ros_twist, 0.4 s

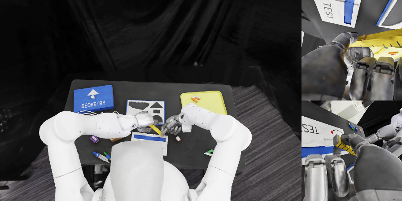R 353 -95 104, -73 65 -20, -29 -3 96, 10, tips -40 -87 194, -39 -102 193, -22 -77 99, -3 -78 93, 16 -85 82. L 395 -43 124, 2 -32 -95, 74 -63 23, 21, tips -47 77 196, -47 106 195, -28 75 100, -8 77 94, 9 86 86. Camera 78 -28 1154, 43 -1 -90, -1 -100 0

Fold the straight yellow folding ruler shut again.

right_twist: {linear: {x: 0.001, y: 0.000, z: 0.000}, angular: {x: 0.00, y: 0.00, z: -0.01}}
right_gripper: {position: 0.000}
right_thumb: {thumb_x: 0.000, thumb_y: 0.000, thumb_z: 0.000}
right_index: {index_x: 0.000, index_y: 0.000, index_z: 0.000}
right_middle: {middle_x: 0.000, middle_y: 0.000, middle_z: 0.000}
right_ring: {ring_x: 0.000, ring_y: 0.000, ring_z: 0.000}
right_little: {little_x: 0.000, little_y: 0.000, little_z: 0.000}
left_twist: {linear: {x: -0.001, y: 0.004, z: 0.014}, angular: {x: 0.00, y: 0.00, z: 0.00}}
left_gripper: {position: 0.032}
left_thumb: {thumb_x: -0.004, thumb_y: -0.008, thumb_z: 0.003}
left_index: {index_x: -0.003, index_y: 0.008, index_z: 0.003}
left_middle: {middle_x: 0.000, middle_y: 0.000, middle_z: 0.000}
left_ring: {ring_x: 0.000, ring_y: 0.000, ring_z: 0.000}
left_little: {little_x: 0.000, little_y: 0.000, little_z: 0.000}
